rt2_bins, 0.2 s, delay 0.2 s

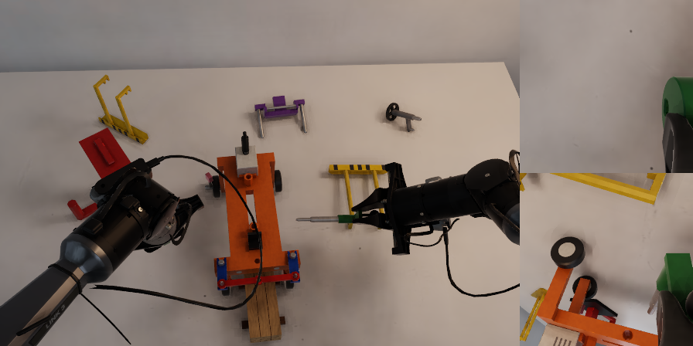R 373 -155 110, 22 64 -74, -96 3 -27, 14. L 337 171 140, 29 10 -95, 50 -86 6, 12. Camera 15 26 813, 54 -2 -84, -3 -100 0

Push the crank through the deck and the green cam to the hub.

0 133 135 133 129 121 133 255 134 109 138 131 117 113 255
